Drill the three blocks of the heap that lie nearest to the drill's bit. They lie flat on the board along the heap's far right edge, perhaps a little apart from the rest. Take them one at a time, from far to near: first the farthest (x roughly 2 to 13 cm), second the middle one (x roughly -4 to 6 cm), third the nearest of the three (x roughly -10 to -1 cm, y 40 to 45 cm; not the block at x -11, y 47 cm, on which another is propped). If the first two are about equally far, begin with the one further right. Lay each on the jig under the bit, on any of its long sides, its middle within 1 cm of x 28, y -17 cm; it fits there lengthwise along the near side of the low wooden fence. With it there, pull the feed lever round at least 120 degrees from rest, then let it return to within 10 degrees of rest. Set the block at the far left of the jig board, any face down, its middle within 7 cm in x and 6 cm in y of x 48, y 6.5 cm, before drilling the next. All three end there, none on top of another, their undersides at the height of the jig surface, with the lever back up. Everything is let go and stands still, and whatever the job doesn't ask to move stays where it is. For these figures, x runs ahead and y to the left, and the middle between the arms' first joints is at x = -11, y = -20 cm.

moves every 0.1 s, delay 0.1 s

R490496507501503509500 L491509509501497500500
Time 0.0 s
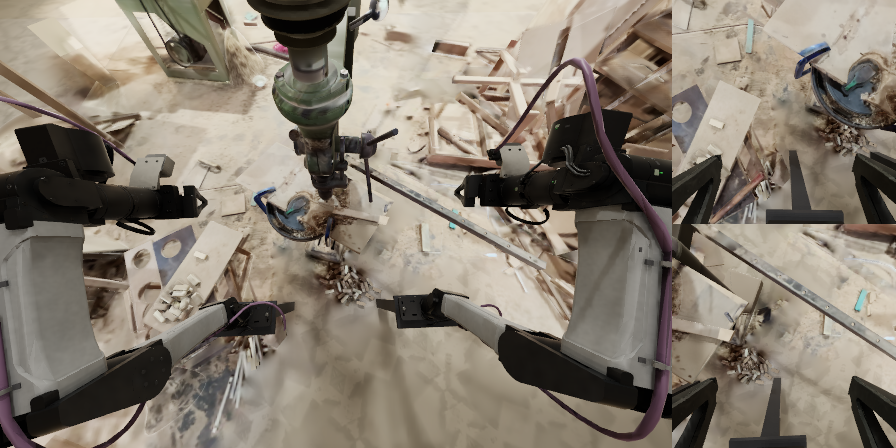C569 R589605310500589546600501499090 L409606304496589545600502505090

R479491513502506517500 L482518519501495501500
R466485521504510530500 L469533534502490502500
R455478526506513539500 L457541545503487503500
R445472527504514545500 L450547552506484504500
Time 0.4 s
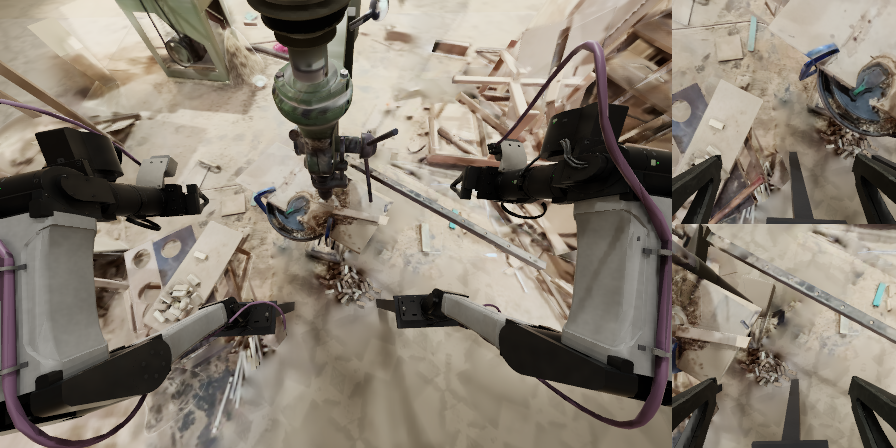C569 R585604313490588547598516492090 L404613309495590543600502509090

R439467529501513548500 L445546554508482505500
R437463527498512550500 L444545553510481505500
R437461523495512551500 L442545552511480506500
R438459515489509551500 L441548547511481506500
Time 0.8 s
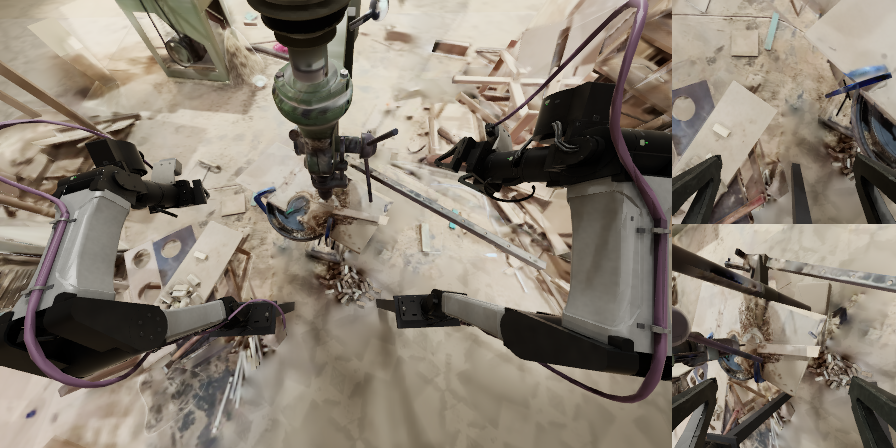C569 R568598322461577551581555479090 L390631323486590542597504525090

R439455512485506551500 L440550543510481506500
R441453507482503550493 L439553534510481507500
R443453502479500548493 L439555528510481507500
R446454495475497546471 L441559517511480507500
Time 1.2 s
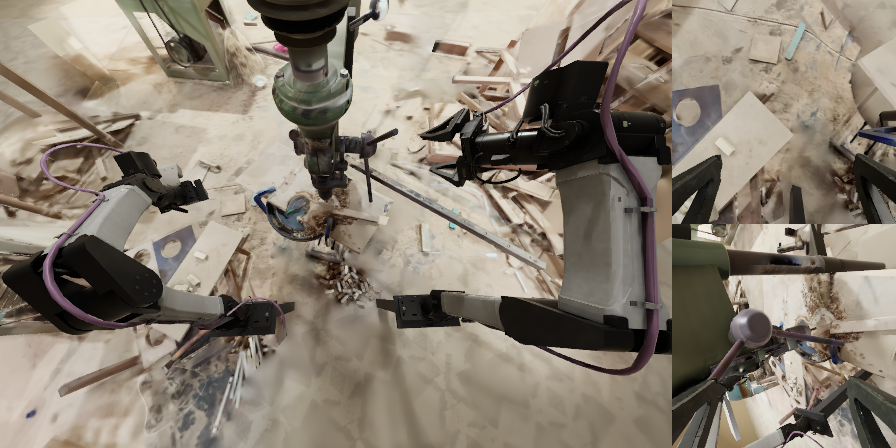C569 R551589326433559546546581463085 L374651333476587542591506541090

R450453493472494544475 L442560512511479507500
R459458492474492537473 L444561503511478508500
R465463491478492532485 L446559499512478509500
R477473492486494522492 L449559489512478509500
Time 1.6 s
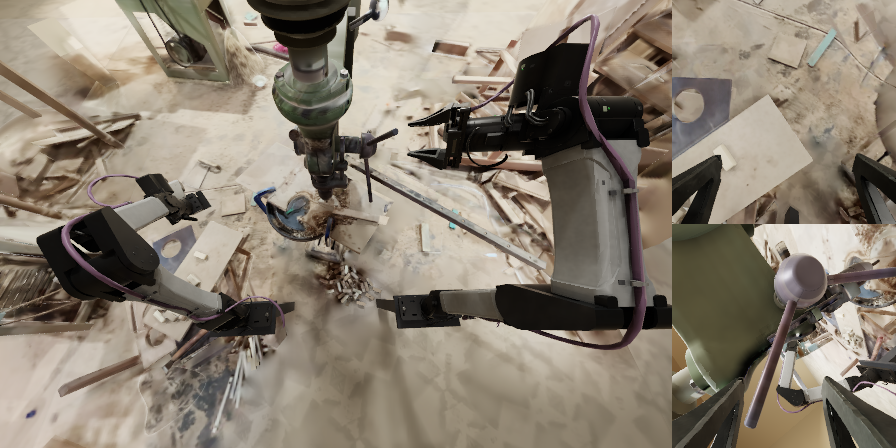C569 R537578326414539532515581443049 L359675333465585540581507558090

R485480492492495514500 L451558482512478509500
R492487493496496508500 L456556472512478509500
R494490493499497505500 L460554466512478510500
R495492494500497503500 L466550459512476511481
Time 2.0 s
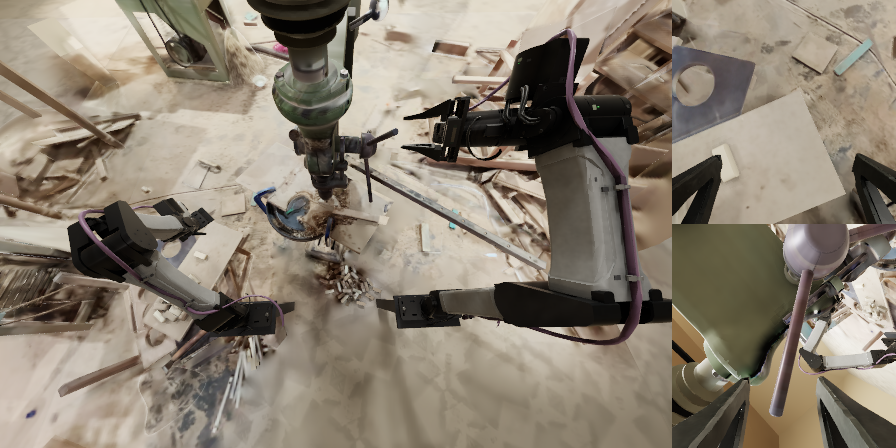C569 R534574325409530527506576435045 L348698324454581535568507573090

R495493495501497503500 L469547455513475512482
R496494495501497502500 L474541453513475513476
R498495496 L476537451513475513485
R499497497 L479524460512479512485
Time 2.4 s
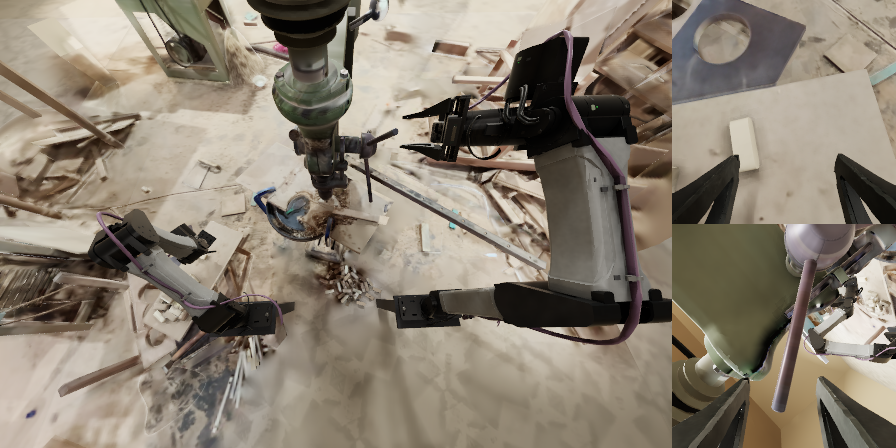C569 R533573324407528525505576435045 L343718307443577527550506587061

R500497498 L481515469511483511493
R500498499 L483500485509488510500
R500498499 L487494495507492508500
L491493499505495506500
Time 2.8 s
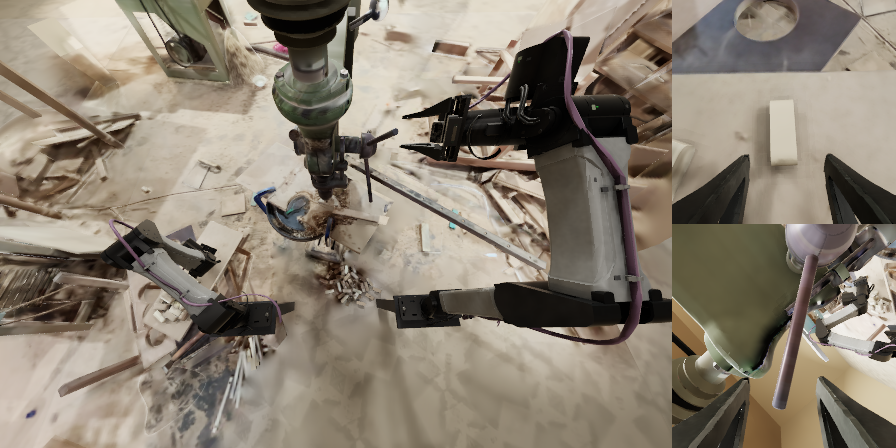C569 R532572324407527524505576435045 L340726297434571523536503593051

L494496498503496504500
L497499496501497502500
L498501495501497502500
L499502495
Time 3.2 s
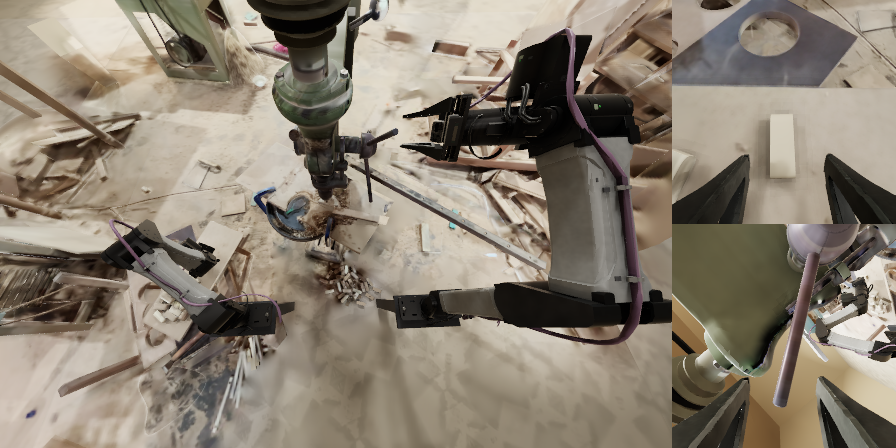C569 R532572324407527524506576435045 L338724298431568524534502594051

L500502495
L500501496
L500500498
hold
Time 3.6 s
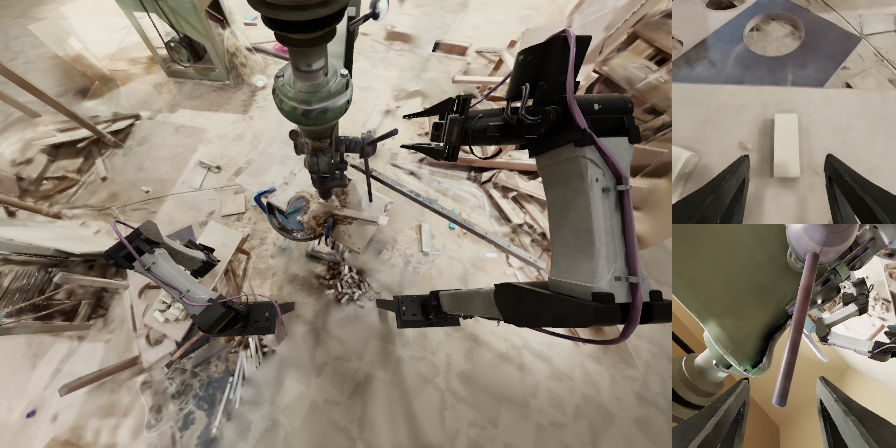C569 R532572323407527524506576435045 L338724297430567523533501594051

hold
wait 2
L499509500
L497518500499502499500
L497523501
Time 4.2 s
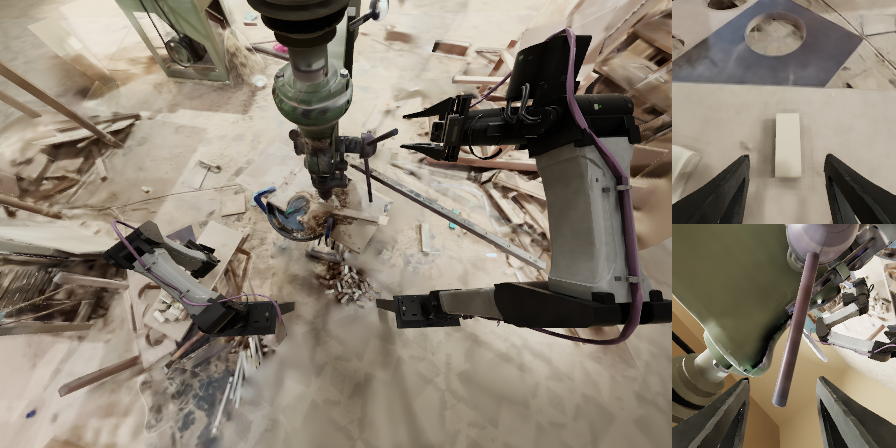C569 R532572323407527524506576435045 L338725297430567523532502595051

L497522502
L498517506
L498513507501503501500
L498507508501503501500
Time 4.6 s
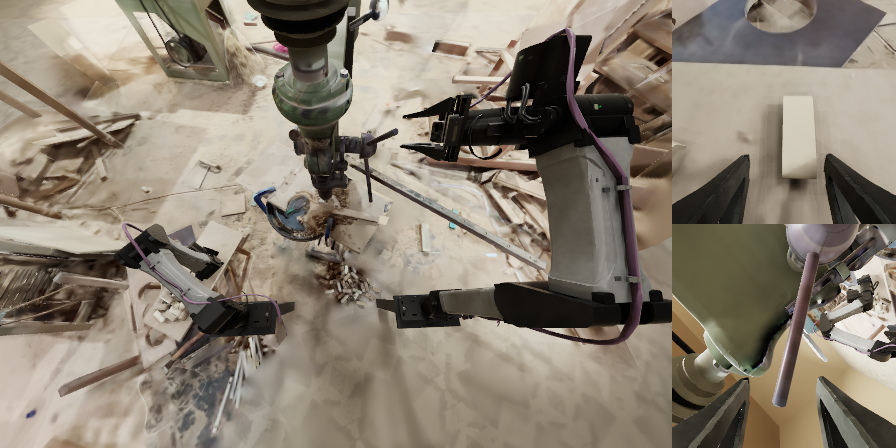C569 R532572323407527524506576435045 L338733295431569521531502595051

L498502507501503501500
L498498507501503501500
L498498507501503501500
L499498507501503501500
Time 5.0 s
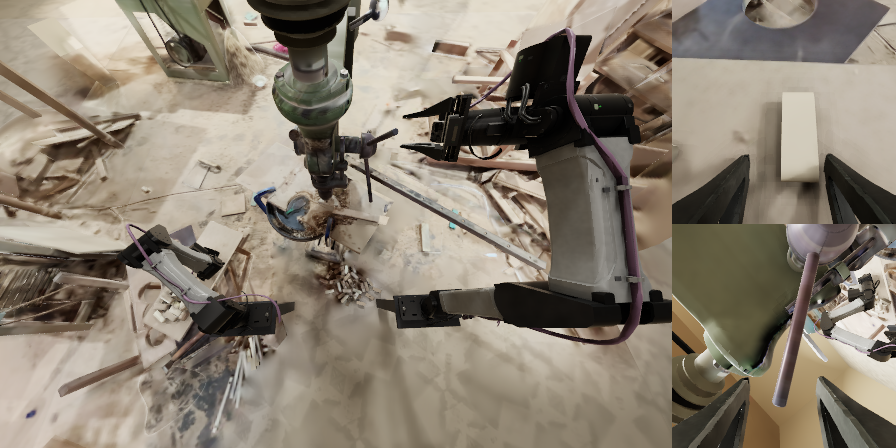C569 R532572323407528524506576435045 L337735295430568521531502595051

L499499507501503501500
L499499506
L500500504
L501500502
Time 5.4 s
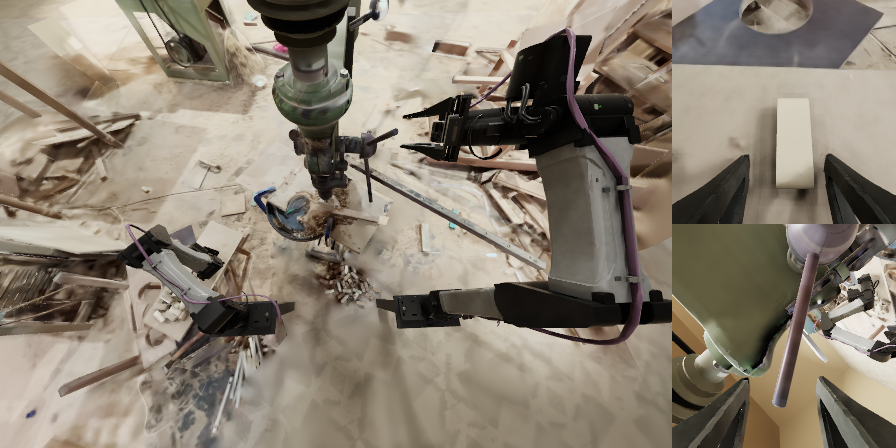C569 R532572324407528524506576435045 L337734296430567523533502595051

hold
hold
hold
hold
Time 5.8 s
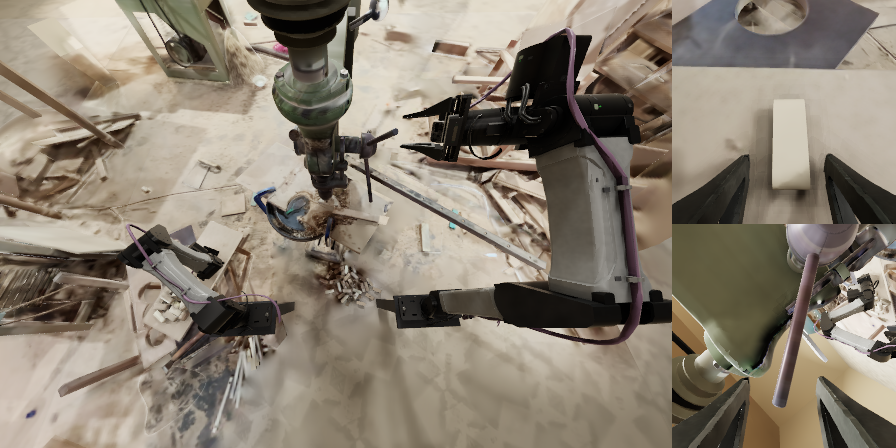C569 R532572324407528524506576435045 L337734297430567524534502594051

L501500500500500499460
L501500500500500499460
L501500500500500499468
L501501499499499499478
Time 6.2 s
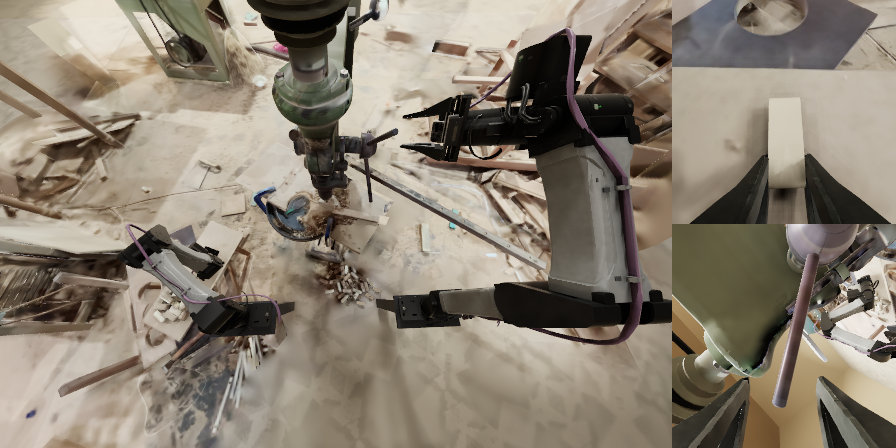C569 R532572324407528524506576435045 L337734297430567524534501594023

L501501499499499499478
L500501499499499499478
L505490501499501499490
L509479504499503498490
L517459511498507497490
L520441521500510497490
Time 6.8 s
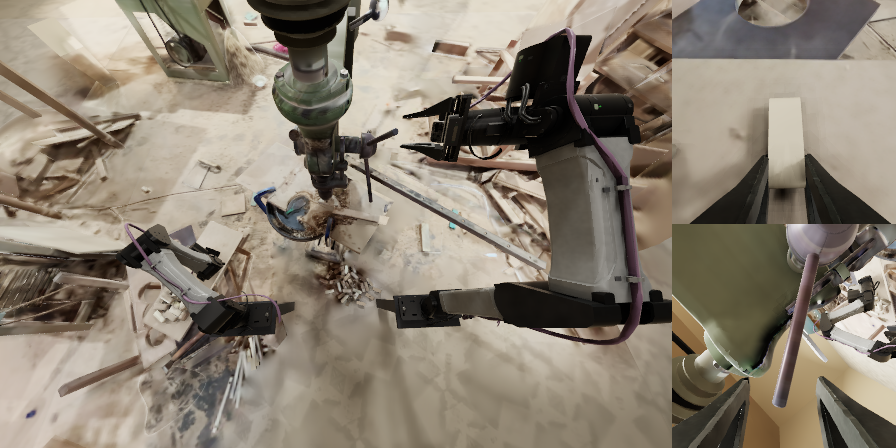C569 R532572324407528524506576435045 L340733295433571523535503594023

L524426529503520500490
L528423530504529502490
L535428524503536503490
L540434522502540503490
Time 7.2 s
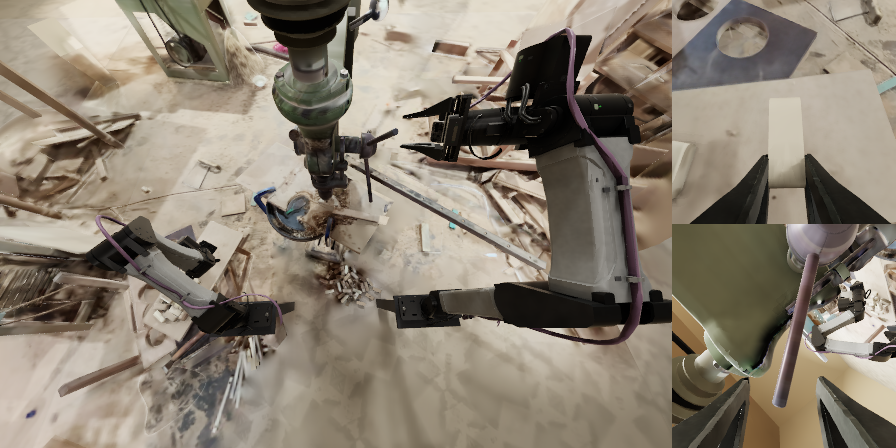C569 R532572324407528524506576435045 L349712300439571536551501586023

L542437524503541503490
L543438525504541503490
L547441523504542503490
L553445521503544501490
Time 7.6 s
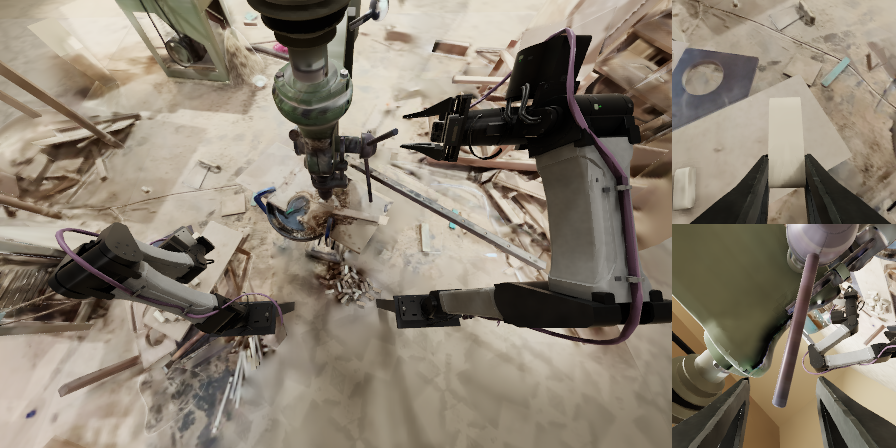C569 R532572324407528524506576435045 L360691305454568557579501562023

L562448520502548500490
L570449519502551499490
L581456519502552498490
L587459521502553498490
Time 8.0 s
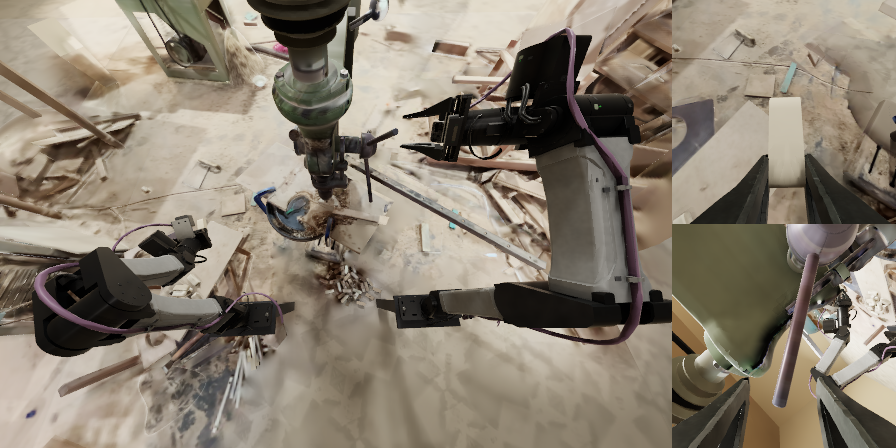C569 R532572324407528524506576435045 L375673311481564574597502524022

L589470520502553496490
L587476517503552495490
L585484516503552495490
L586488515504552494490
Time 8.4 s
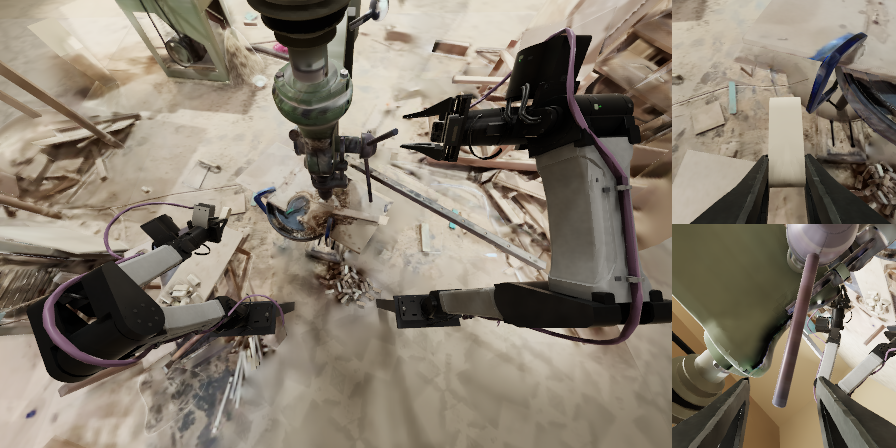C569 R532572324407528524506576435045 L399664318521563575596500473022

L589494516504553493490
L590497515504552493490
R491503502 L591497515505551492490
R483506504 L590496514505550492490
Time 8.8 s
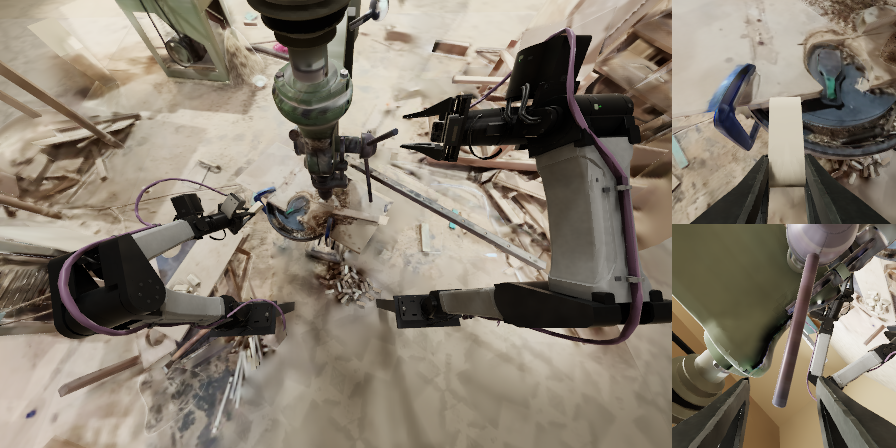C569 R532572324407528524506576436045 L425665325558562553569497428022

R475510506500500500494 L585496512505549491490
R474513509499501500494 L580496509504547491490
R477512512499503500493 L570498504502539491490
R479510513500503500500 L562499498500531492490
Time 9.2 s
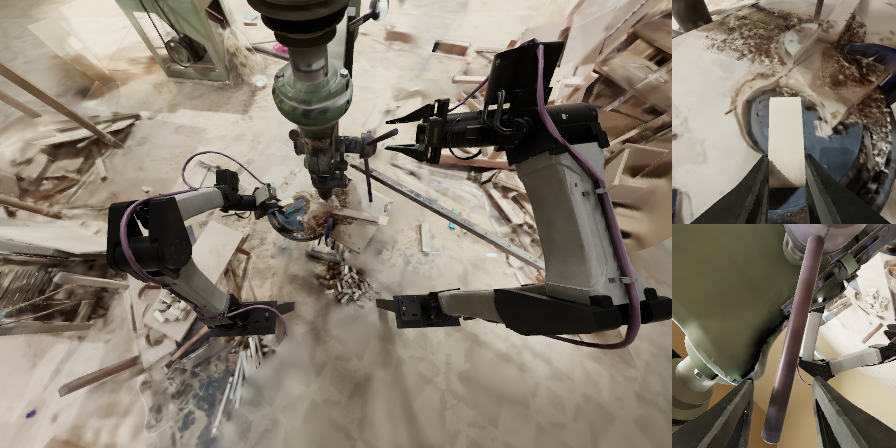C569 R524574324406528522508576436039 L451668334579558521526500403022

R487507510500504500500 L553500492498523493490
R495504508500503500500 L547502493498518494490
R500504506500503500500 L536500494498512494490
R501504504 L527498496498508494490
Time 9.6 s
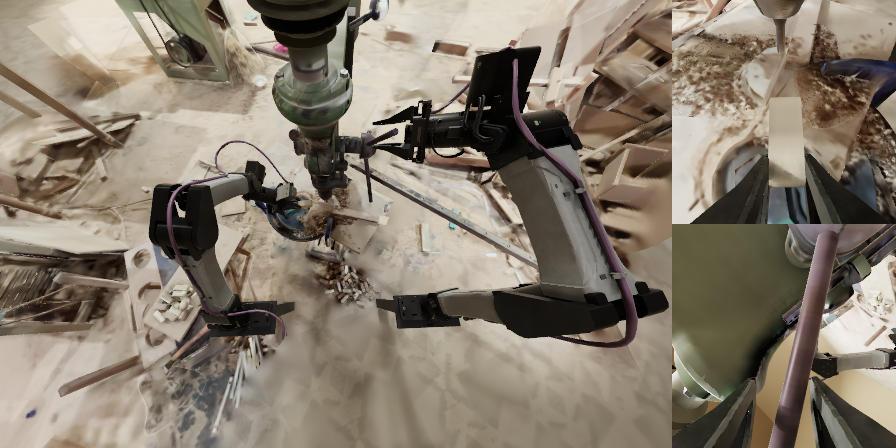C569 R519576325407528523507576436036 L467671335582557501501501400022

R501504503 L515495496498505494490
R501505502 L509492498498503494490
R501504501 L506492498498502494490
R501502501 L506491498498501494490
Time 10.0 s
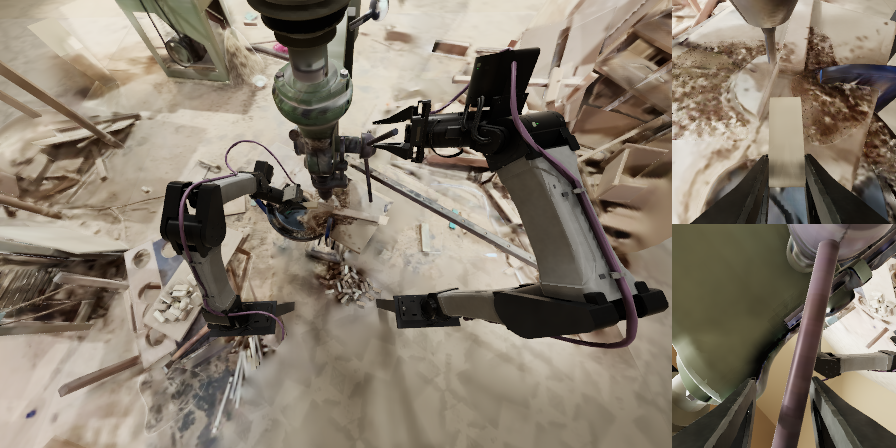C569 R519576326407528524506576436036 L471672335582557497496501400022

L506492497497501495490
L505492498497501495490
L504493498498501495490
L503495498499501497490
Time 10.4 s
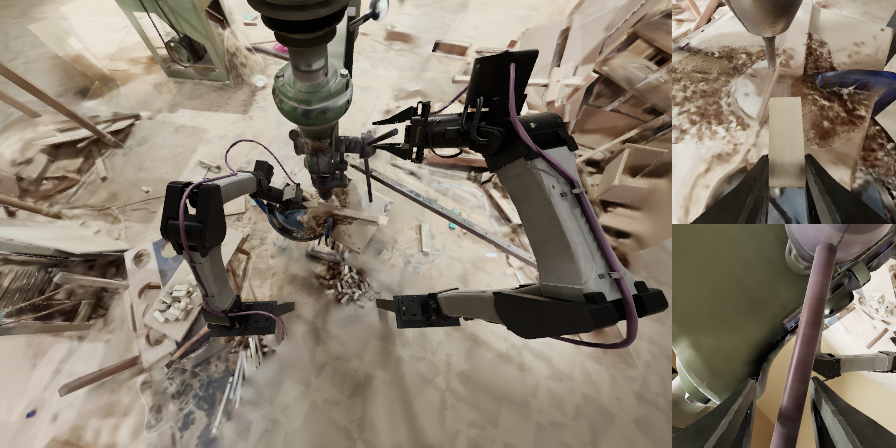C569 R519577326407528524506576436036 L471671335584554497496500400022

L502498498
hold
hold
hold
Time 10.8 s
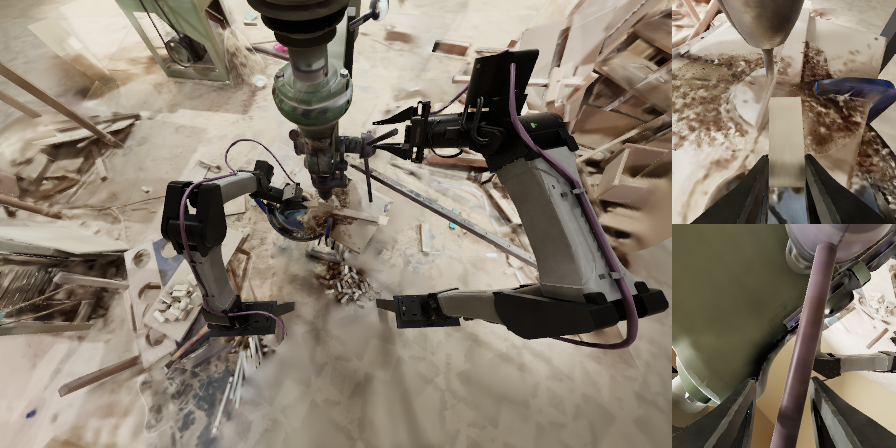C569 R519577326407528524506576436036 L472670334585552495495499400022

hold
L507505500500502500490
L515509500500504500490
L521513499499505500490
L524513498499506500490
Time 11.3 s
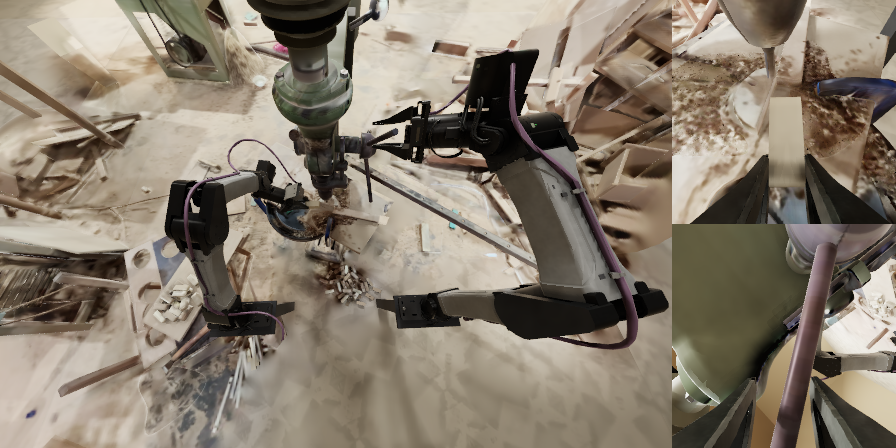C569 R519577326407528524506576436036 L474672334585552493493499400022

L521511499500505500490
L517508501500504500490
L512505501
L509503502501502500490
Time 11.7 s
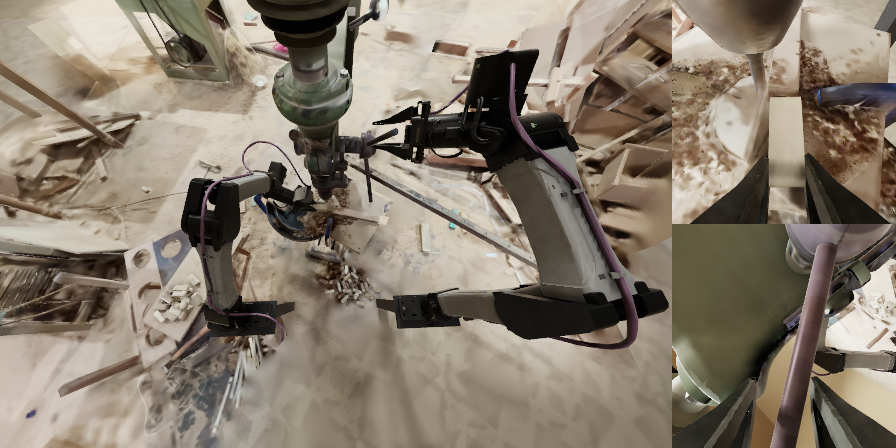C569 R519577326407528524506576436036 L481676334584552488487498401022

L505502501
L503501502
hold
hold
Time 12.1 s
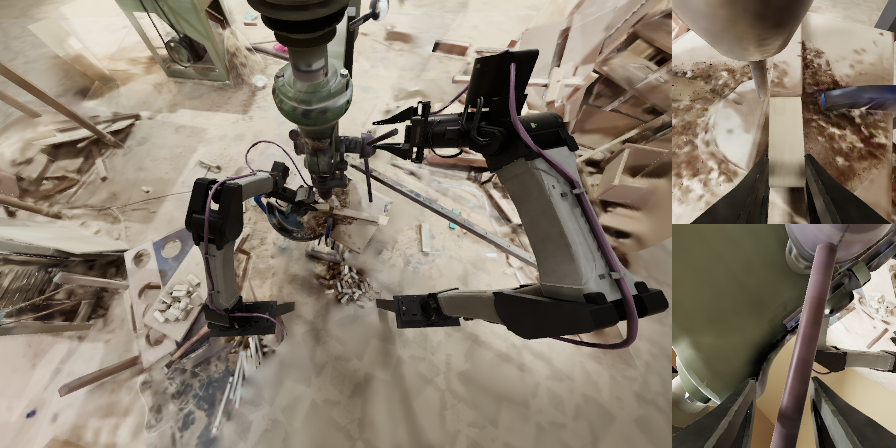C569 R519577326407528524506576436036 L482676334584552487486498401022

hold
L503501501
L504502502
L506502504501501500490
L506503505
R499509490508499498500 L504502504
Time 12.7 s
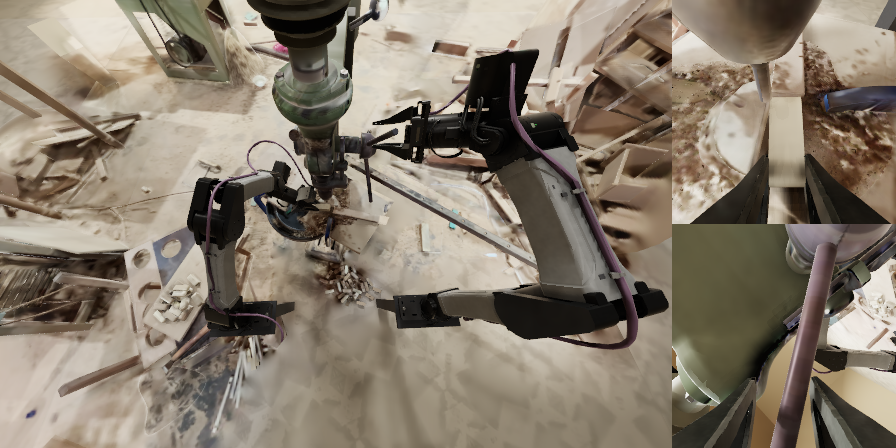C569 R519577326407528524506576436036 L483677335584552487485499401022

R498518480516498496500 L502501501
R498535469532496492500 L501501500500500500514
R496544464545494489500
R496560470554492487500 L500501500500500500508
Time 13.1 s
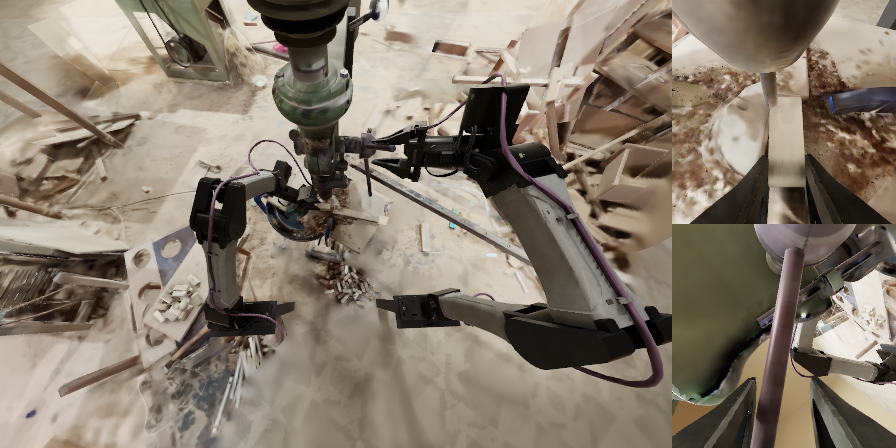C569 R520586319408528527510585448036 L484677335584552486484498401029

R496567481560492485500 L500501502
R496571500564491485500 L500501501501500498500
R497578512563491483500 L500501499500500495500
R499579531562491482500 L500501499500500495500
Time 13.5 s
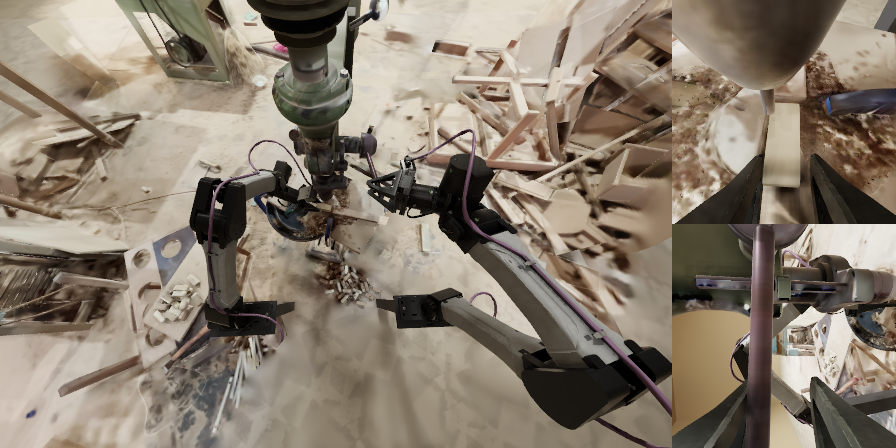C569 R520607313409521536524597505036 L484677335585551486484498401031

R501579545561492482500 L499501499500500496500
R504568557559493483500
R509558566557496484500
R511538564551499487500
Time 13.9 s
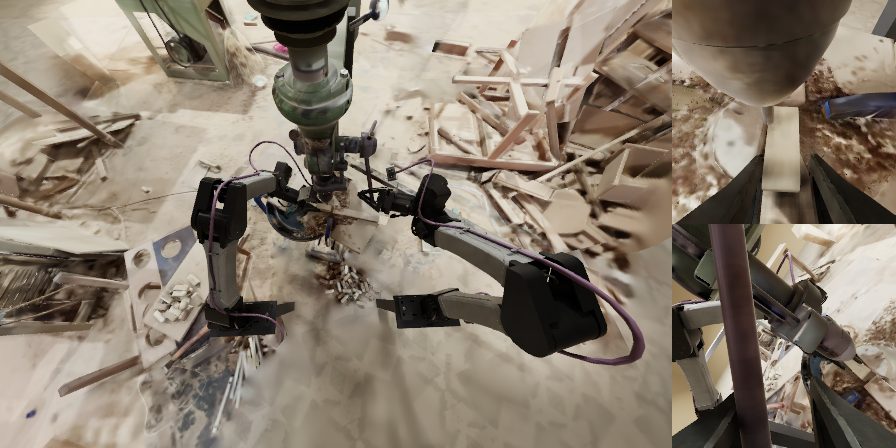C569 R519630325406513533531573560036 L485677335586549485484498401031

R511521560545500489500
R510513549534501491500
R510509542525503493500
R509506531515505495500
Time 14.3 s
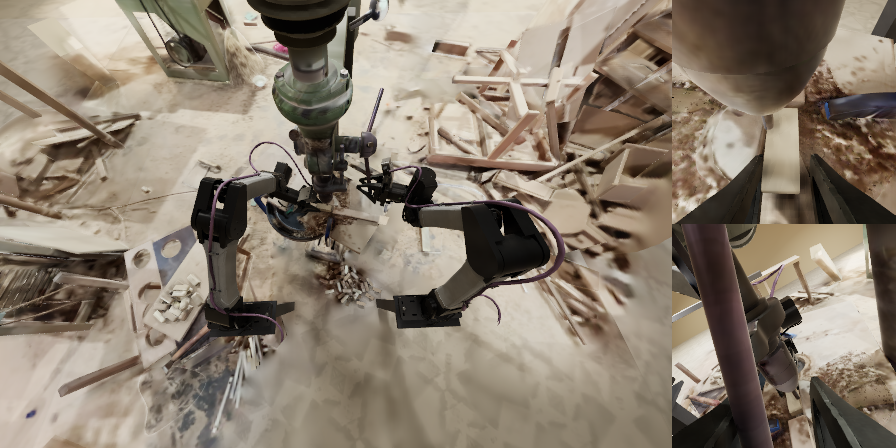C569 R519637339405507530530539587036 L485677334586548485484499401031

R509506524507507497500
R509505521503508498500
R509506521500509499500
R509506521499509499500
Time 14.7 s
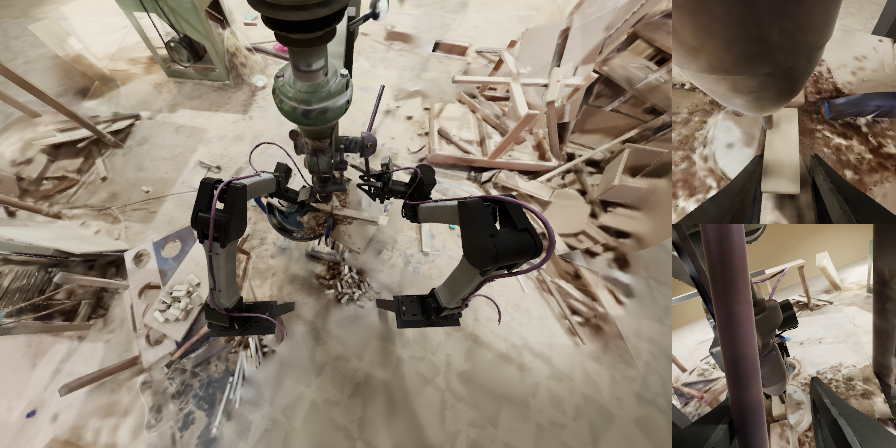C569 R519637341404506528529528592036 L485677334587548485483500401031

R509506522498509500500
R509506520498509500500
R508505517498509500500
R508504513497508500500
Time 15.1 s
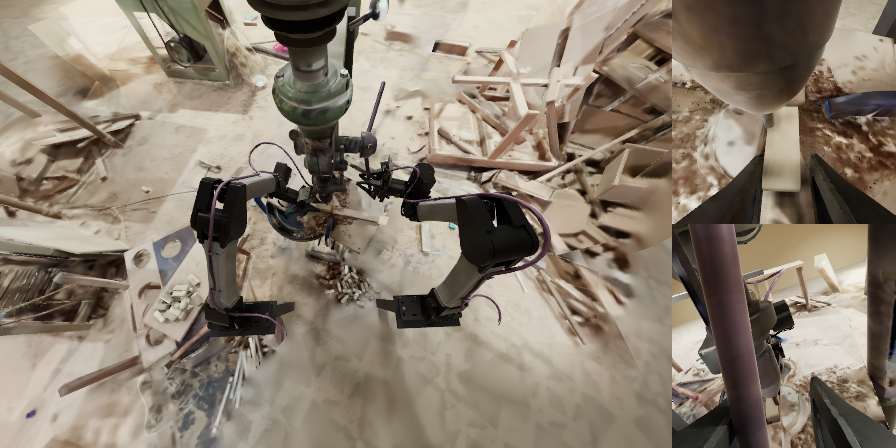C569 R520637343405505529530526592036 L485677335587548485484500401031

R507504511497507500500
R507504510497507500500
R507504510497506500500
R506503508497505500500
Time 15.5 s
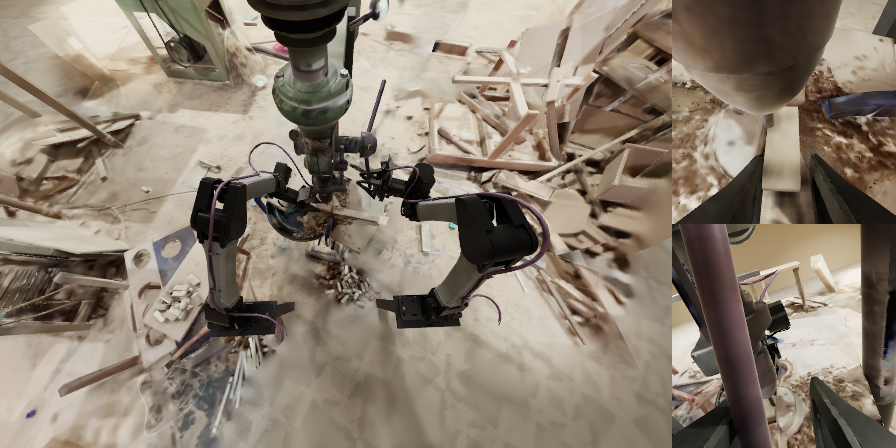C569 R520637344405506531532527591036 L485677335587548485484500401031

R506503507497504500500
R506503506497504500500
R505503505498504500500
R505503505498503500500
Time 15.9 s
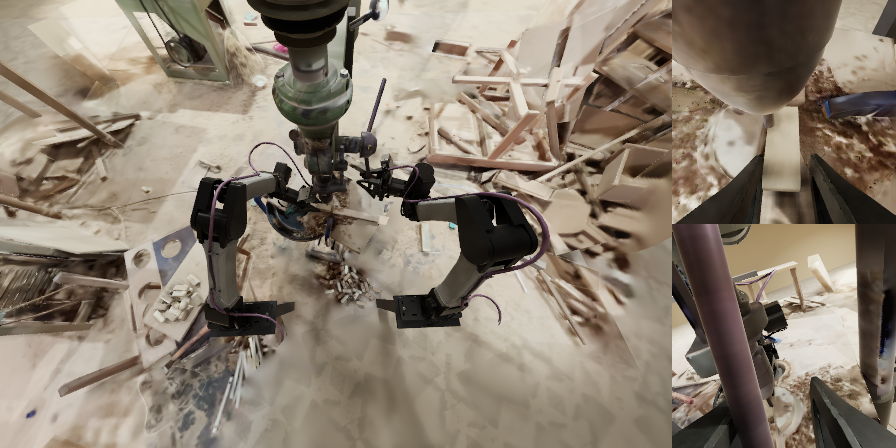C569 R520638345406506533533527590036 L485677335587548485484500401031

R505502504498503500500
R505502504498503500500
R505502504498503500500
R505502504498503500500
R505502504498503500500
R505502504498503500500
R505502504498503500500
R505502504498503500500
R505502504499503500500
R505502504
R503500490490504502500
R502498475482505504500
R500487452467506508500
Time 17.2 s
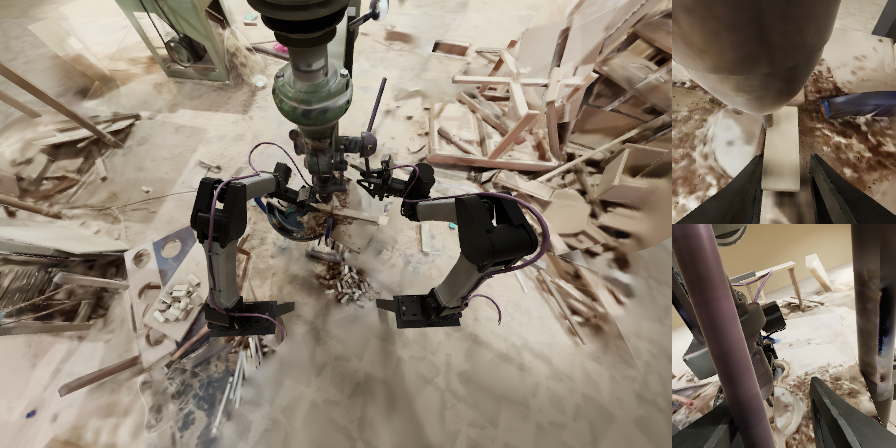C569 R521638345406507534535531588036 L485677334587548485484499401031

R496474434457506511500
R494455430448506513500
R493441434444507515500
R494432448440508516500
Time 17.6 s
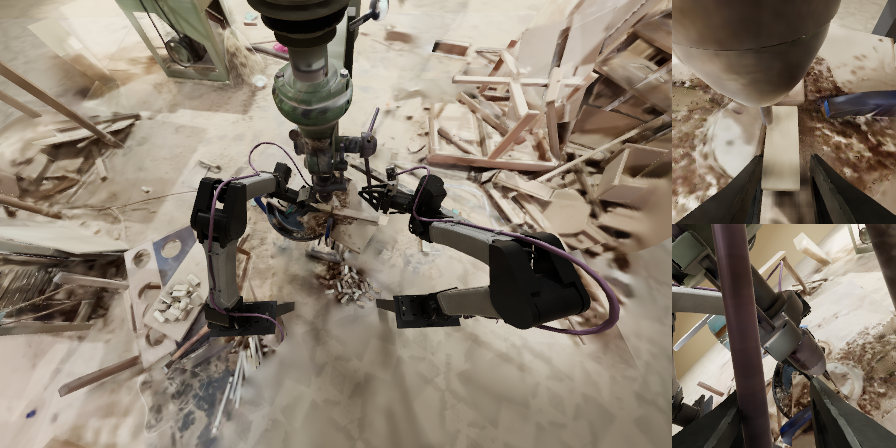C569 R520628326408512537536565567036 L484677334587548485484499401031

R494438455433507515500
R493442472429505515500
R492448480426502515500
R492460489426498515500
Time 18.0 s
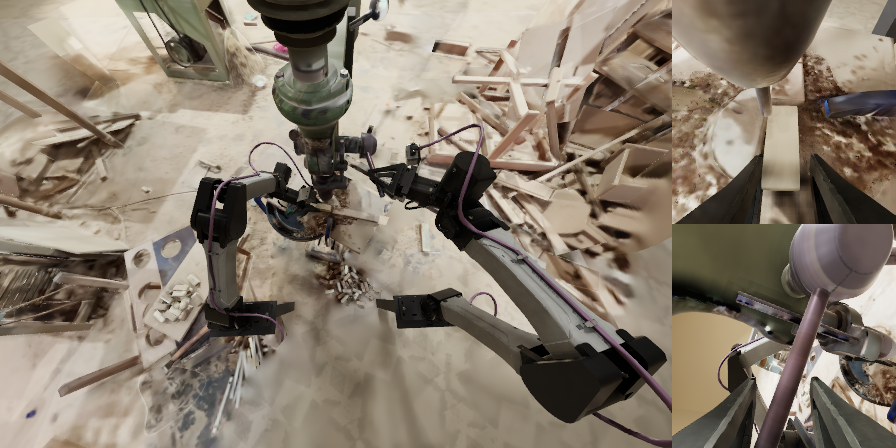C569 R521596320412514544527594522036 L484677334587548485484499401031

R490467493429494515500
R489476494438492515500
R488478493448490515500
R487484486461489513500 L501500500500500500469
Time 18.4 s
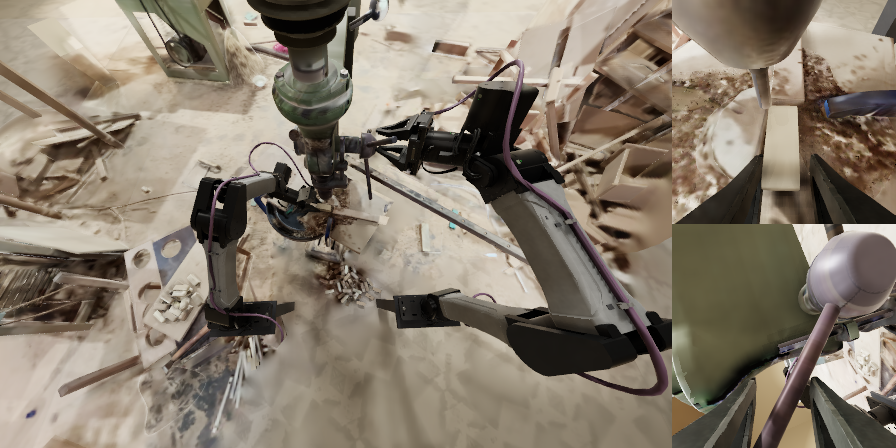C569 R523581330414528542511592462036 L484677334587548485484499401031

R485485483470487512500 L501500500500500500469
R484484480484488510500 L501499500500500500478
R484483478494487509500 L501499500500500500478
R484482477501487508500 L492494499500500500478
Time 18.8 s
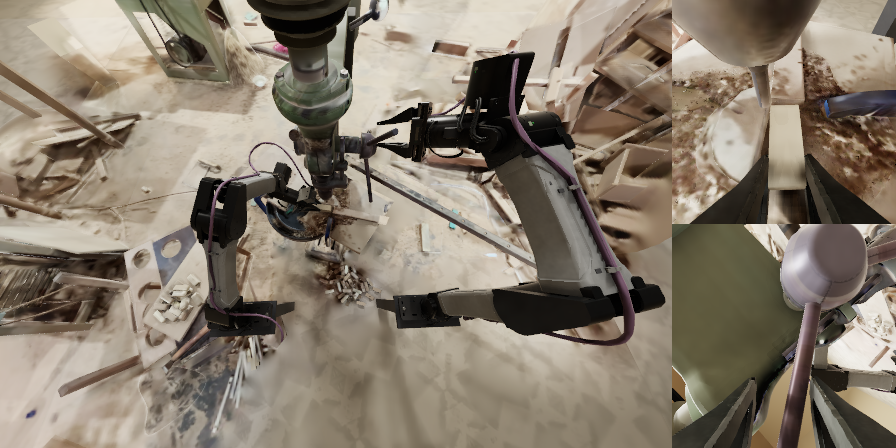C569 R523581332413535533504575434036 L484677334587548485484499401023

R484482477503487508500 L484489498
R484482477504487508500 L472479501
R484482477504486508500 L463468505
R486483478504487507500 L457457514
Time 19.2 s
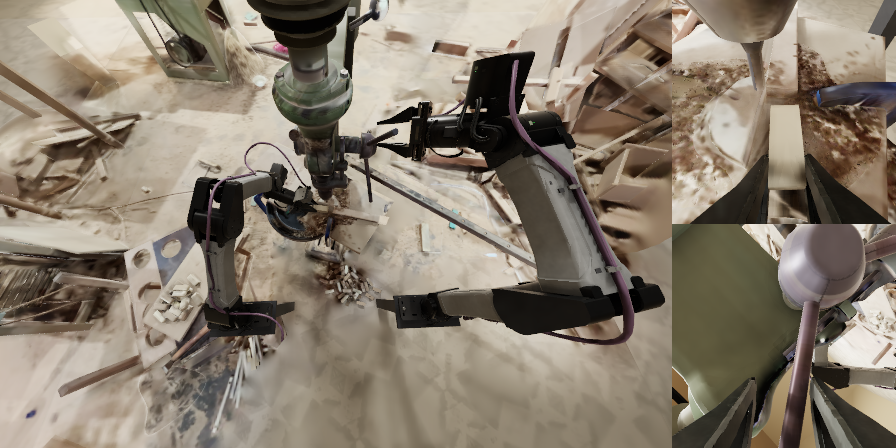C569 R523581332412535533503573432036 L479676334586548485485496401023

R487484479504488507500 L454450520504501499490
R489486482504490505500 L454458532504491499490
R492489485503492504500 L453474537502481498490
R496494489501495502500 L454490546500473498490
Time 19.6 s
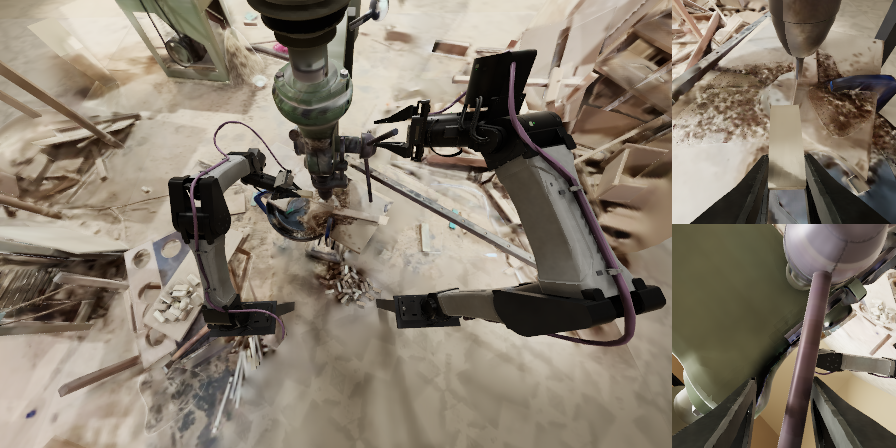C569 R520578328409530528505576435036 L464664344587548494492502400022

R498499495500497501500 L456488561503469498490
R499502498 L457480576508466498490
R500503500 L456476583510465498490
R501503501 L456477582510465498490
